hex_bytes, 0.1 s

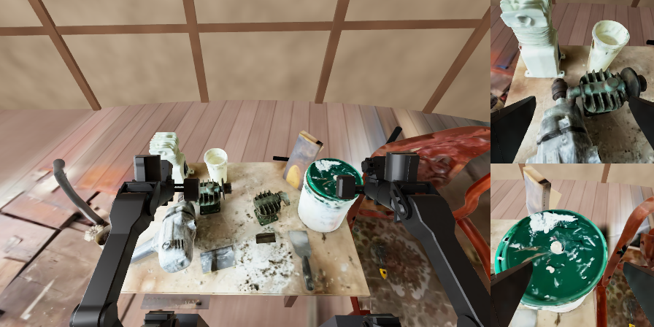R 328 533 420, 0 62 78, 100 1 0, 86. L -228 555 429, 1 67 74, 100 -1 -1, 86. Camera 829, -1 73 68, 100 2 0

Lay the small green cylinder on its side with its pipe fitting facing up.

8007DB81281C7DB7B7000800800800800800800000
